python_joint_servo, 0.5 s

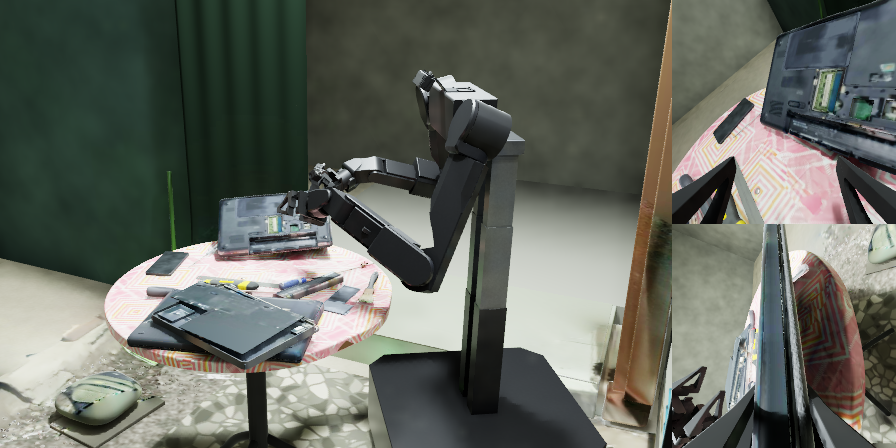R joints 15 26 -11 -119 -89 -24 38, 364 -278 127, 83 42 -37, -15 -46 -87, 33. L joints 24 -14 -39 104 6 -23 -43, 446 -40 163, 64 -65 -41, -76 -45 -47, 79. Camera 524 1844 819, -10 -93 -34, -99 11 0
right.servo_j([0.254, 0.456, -0.184, -2.077, -1.553, -0.425, 0.658])
right.gripper.move(0.033)
left.servo_j([0.426, -0.252, -0.672, 1.815, 0.109, -0.403, -0.742])
left.gripper.move(0.079)

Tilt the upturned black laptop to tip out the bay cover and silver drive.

right.servo_j([0.107, 0.682, -0.069, -2.121, -1.411, -0.419, 0.805])
right.gripper.move(0.000)
left.servo_j([0.595, -0.300, -0.792, 1.756, -0.083, -0.542, -0.525])
left.gripper.move(0.080)
